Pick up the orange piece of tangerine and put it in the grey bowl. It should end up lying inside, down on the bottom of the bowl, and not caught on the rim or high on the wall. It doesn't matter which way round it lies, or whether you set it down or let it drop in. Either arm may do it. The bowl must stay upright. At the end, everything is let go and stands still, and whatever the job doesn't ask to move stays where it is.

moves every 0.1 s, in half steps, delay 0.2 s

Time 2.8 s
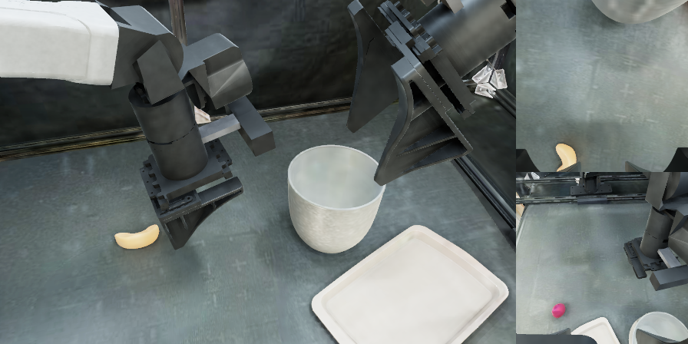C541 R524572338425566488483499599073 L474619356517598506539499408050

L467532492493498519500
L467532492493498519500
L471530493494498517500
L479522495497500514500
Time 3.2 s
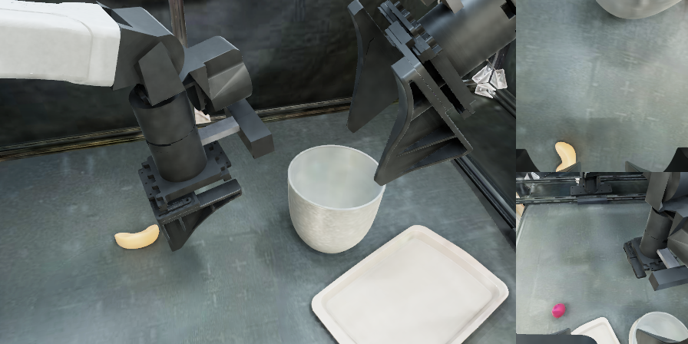C541 R524572338425566488483499599073 L473620356515599506539499408050

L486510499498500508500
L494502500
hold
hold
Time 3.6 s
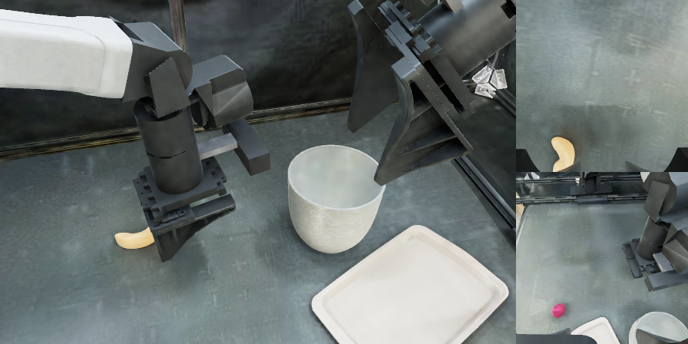C541 R524572338425566488483499599073 L469623355507600503539500408050

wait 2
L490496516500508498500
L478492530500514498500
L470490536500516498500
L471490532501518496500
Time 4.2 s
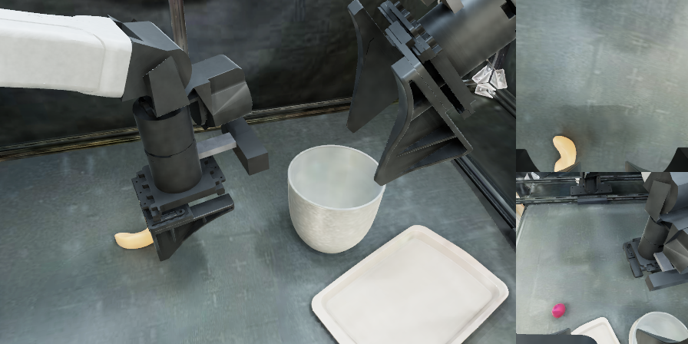C541 R524572338425566488483499599073 L469623356507600503538500408050

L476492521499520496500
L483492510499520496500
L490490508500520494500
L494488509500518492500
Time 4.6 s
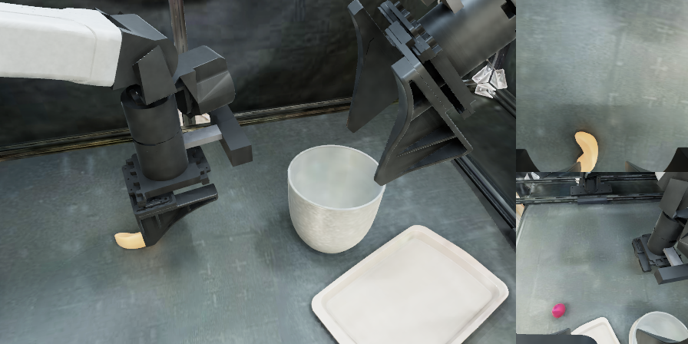C541 R524572338425565488483499599073 L463624362506600503534501406050

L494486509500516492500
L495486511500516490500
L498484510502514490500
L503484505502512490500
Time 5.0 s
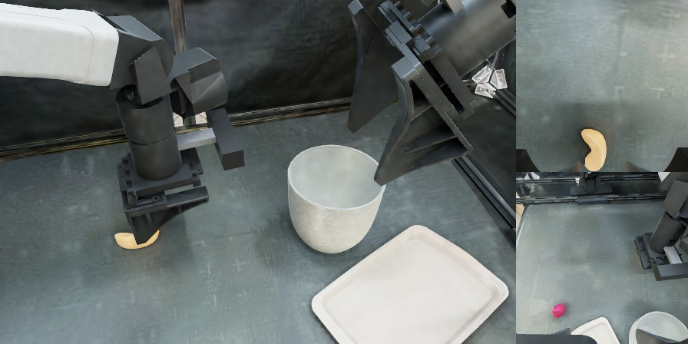C541 R524572338425565488483499599073 L461625364504600502528501404050

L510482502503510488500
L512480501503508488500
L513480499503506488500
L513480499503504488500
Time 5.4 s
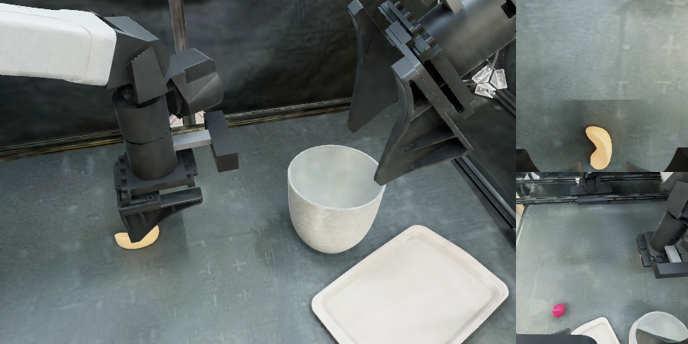C541 R524572338425565488483499599073 L459626365503600501524500403050

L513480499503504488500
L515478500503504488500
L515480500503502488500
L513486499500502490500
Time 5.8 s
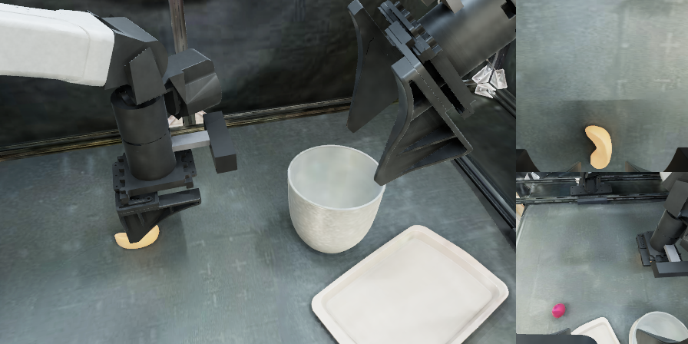C541 R524572338425565488483499599073 L459625365504600502523501403050

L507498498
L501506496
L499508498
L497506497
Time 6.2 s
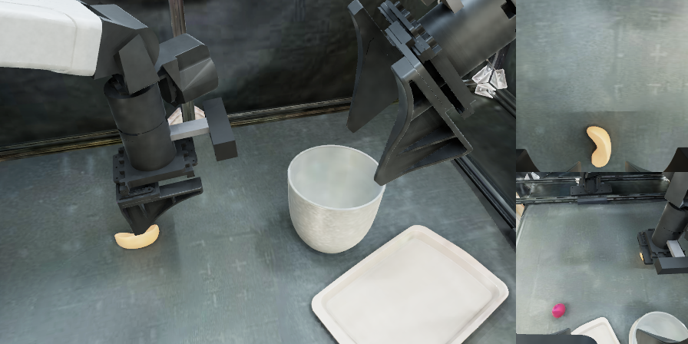C541 R524572338425565488483499599073 L461622365510599503522501402050

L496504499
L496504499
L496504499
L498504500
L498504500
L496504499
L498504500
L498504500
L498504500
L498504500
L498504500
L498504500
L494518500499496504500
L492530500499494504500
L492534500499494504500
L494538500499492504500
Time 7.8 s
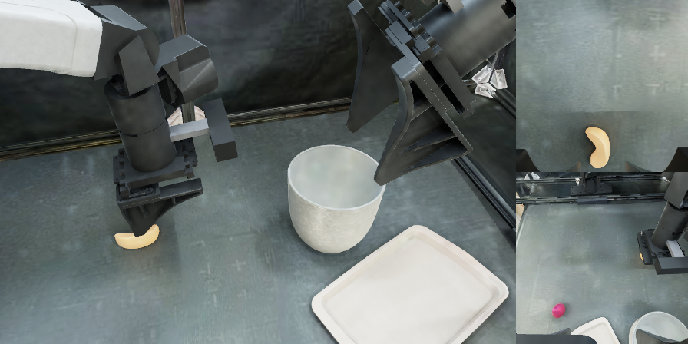C541 R524572338425565488483499599073 L461623365510599502522500402050

L501538504501490502500
L503536505502488500500
L503538505501488502500
L503530505501488502500
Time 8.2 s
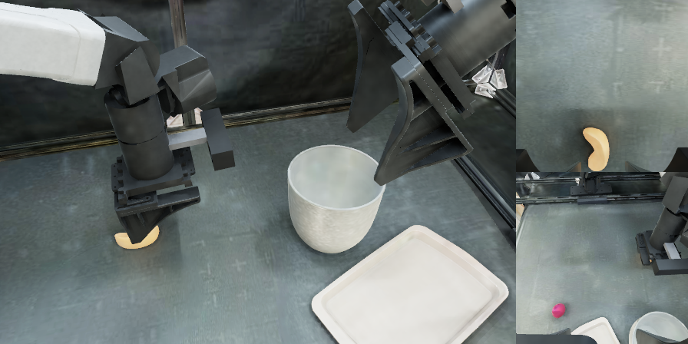C541 R524572338425565488483499599073 L460626364509600501523499403050

L502530507501488502500
L502530507503488503500
L502528507504488501500
L502524507502490500500
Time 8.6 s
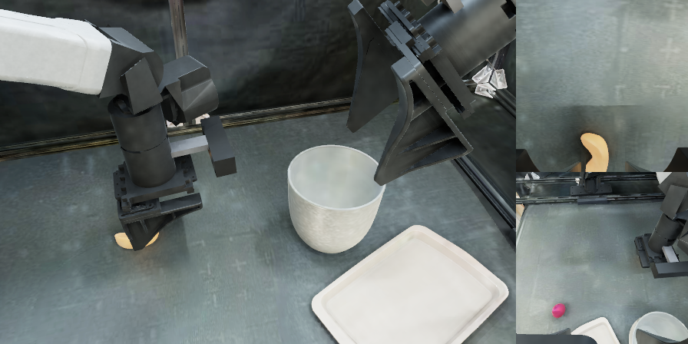C541 R524572338425565488483499599073 L460629364508600501526499403050

L501520504502492500500
L501518504502492500500
L501516504501492502500
L499516504501494502500
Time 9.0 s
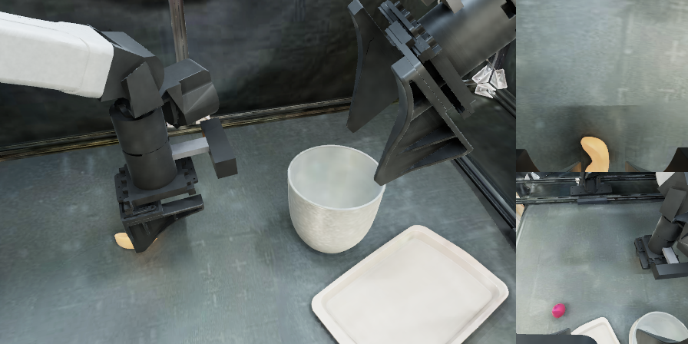C541 R524572338425565488483499599073 L460630364508600501528499404050

L499514504
L501508504
L499504504
L497502503
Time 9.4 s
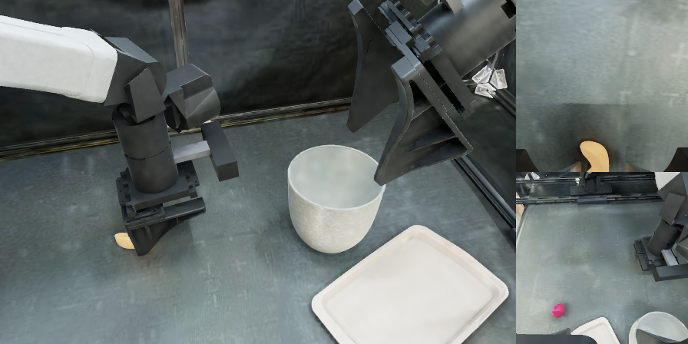C541 R524572338425565488483499599073 L460632364508600501530498405050

L497502503
L496500501
hold
hold
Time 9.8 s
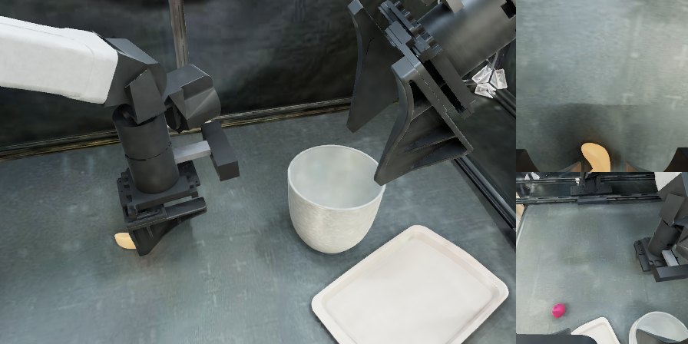C541 R524572338425565488483499599073 L460632364508600502531499405050

hold
L500502500500500500495
L500506500500500500495
L500506500500500500494
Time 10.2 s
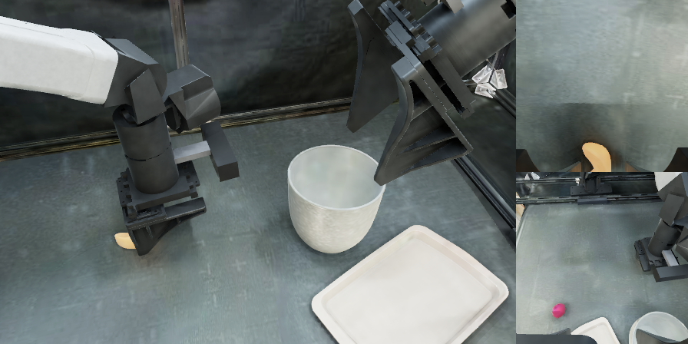C541 R524572338425565488483499599073 L460632365507600502531500405048

L500508500500500500494
L502506500500500500495
L502504500500500500494
L502502500500500498494
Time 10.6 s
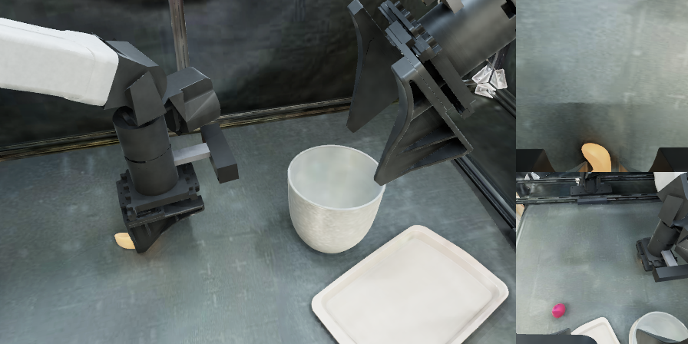C541 R524572338425565488483499599073 L460633364507600502531500405036

L502500500500500498494
L502500500500500498494
L501500504502502499494
L502500499500502498494
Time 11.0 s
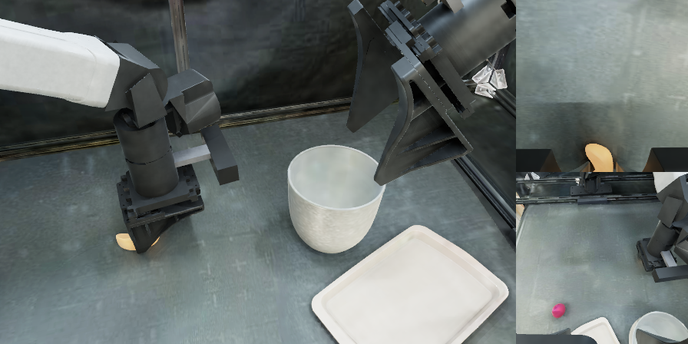C541 R524572338425565488483499599073 L460633365507600502531500405026

L503500497499502498495
L503500497499502498495
R510494502 L505482497500502494507
R520490503 L505462497500502490500
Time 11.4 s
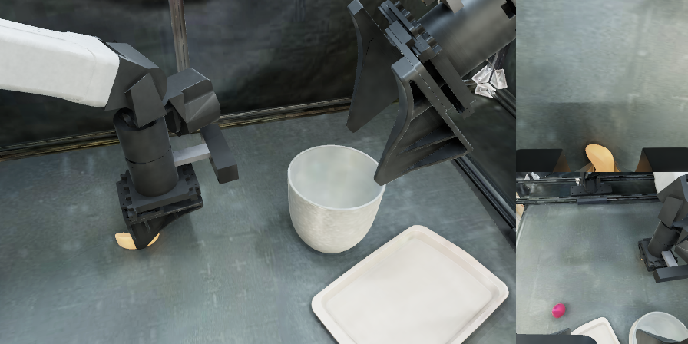C541 R524572338425565488483499599073 L459633365507600503532501405021

R533484506 L511434497505502481500
R546482507 L519404497507502473500
R548490508 L525394500510502469500
R549494508502500492500 L545378503512504462500
R551498509502500490500 L552378499510504461500
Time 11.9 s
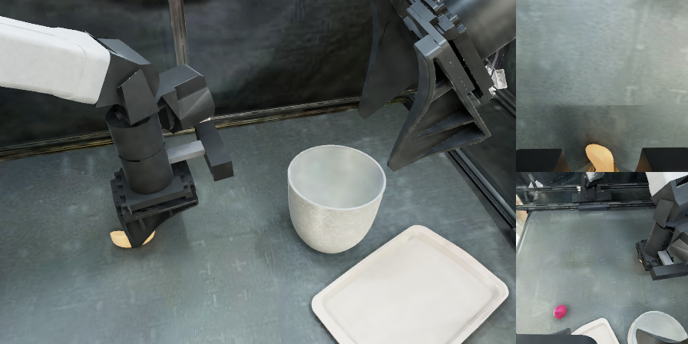C541 R527567339422562488483499599073 L459628365510599505532502405021

R555498510503500488500 L557382496508504461500
R543500509501500488500 L551402494506504467500
R543500509500500490500 L565396496509504463500
R548502508503500488500 L579386497510502459500
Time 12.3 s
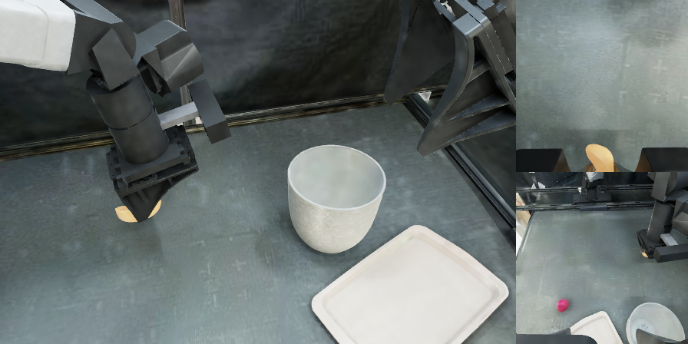C541 R533564340422562488483499599073 L463619366521597509532502405021

R556500508503500488500 L595374499514502454500
R546502507502500490500 L584384494513504458500
R544500507502500490500 L589388491511504457500
R544504507503500488500 L594394488511504457500
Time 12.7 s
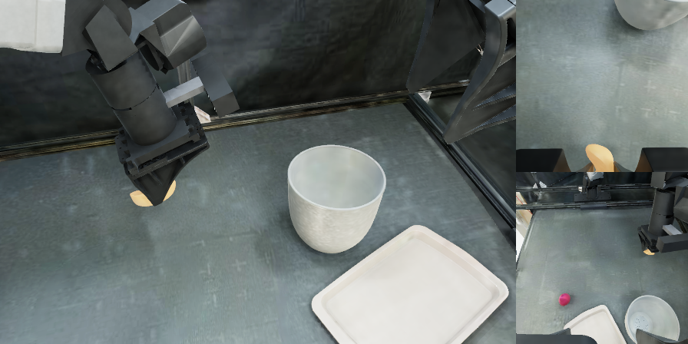C541 R538561341422561488483499599073 L471611367532594513533502406021

R546502507503500488500 L607390492512504453500
R539504508503500488500 L591404490510506459500
R537506507502500490500 L594414488510506459500
R535508507503500488500 L597426489508504461500
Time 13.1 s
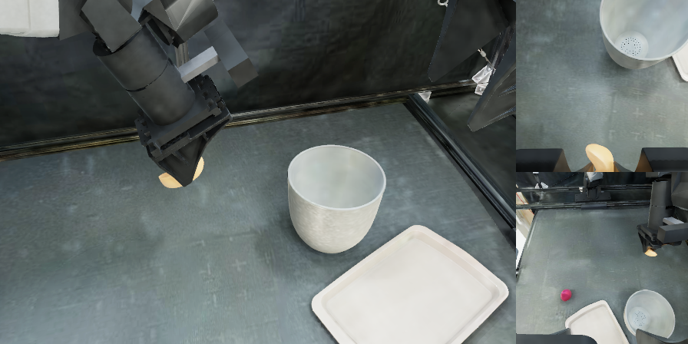C541 R542559342422562488483499599073 L481603367544588518533503406021

R535508507503500488500 L610424488509504457500
R530508505502500490500 L596430489507506463500
R524512504502500490500 L596448489507506465500
R518516502500500490500 L587466489504506468500
